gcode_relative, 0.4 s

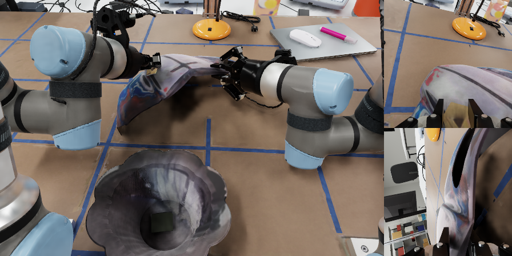R 506 -14 87, 67 66 -34, -33 -15 -93, 22. L 506 156 98, 78 -27 -57, -13 -95 27, 30. Camera -68 11 481, 68 5 -73, 6 -100 -1

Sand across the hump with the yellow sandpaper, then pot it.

T1 G91 G1 X0.0 Y0.0 Z0.0 A0.0 B0.0 C0.0 S0.3
T2 G91 G1 X-2.3 Y2.7 Z-0.8 A-0.6 B0.2 C0.0 S0.7
